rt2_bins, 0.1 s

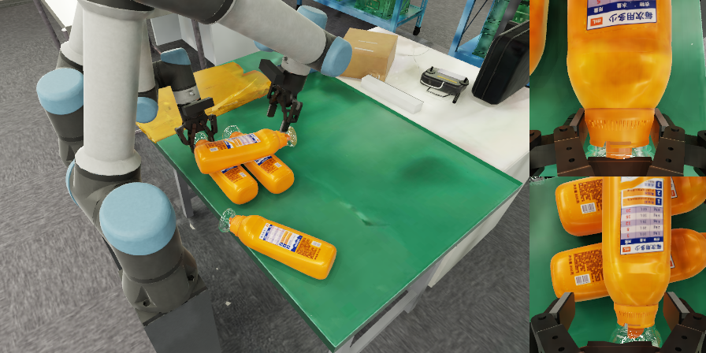R 463 -23 185, -30 5 -95, 19 98 -1, 74. L 311 163 39, 1 -37 -93, -100 -1 0, 50. Camera -57 -705 801, 41 59 -70, 82 -57 0

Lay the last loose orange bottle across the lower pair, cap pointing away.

0 127 126 128 130 128 133 32 128 128 128 128 128 128 222
